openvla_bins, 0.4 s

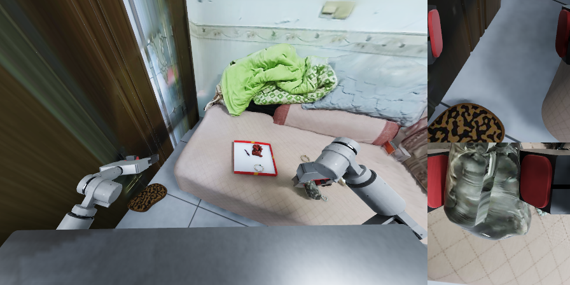R 522 218 782, 34 46 82, 94 -18 -28, 29. L -431 100 931, -2 -9 100, 100 -5 1, 106. Base. Camera 805, 0 -69 -72

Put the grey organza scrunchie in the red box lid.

51 87 155 136 108 107 47 128 128 128 128 128 128 255 128 128 128
